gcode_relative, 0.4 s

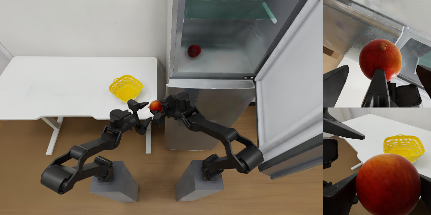R 300 9 252, 50 77 -40, 80 -58 -11, 66. L 274 45 257, 64 -75 -17, 42 16 89, 86. Camera -161 8 964, 54 -3 -84, -2 -100 3

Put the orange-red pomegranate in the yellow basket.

T1 G91 G1 X0.0 Y0.0 Z0.0 A0.0 B0.0 C0.0 S58.7
T2 G91 G1 X14.0 Y-18.4 Z-3.9 A0.0 B0.1 C-1.6 S86.0
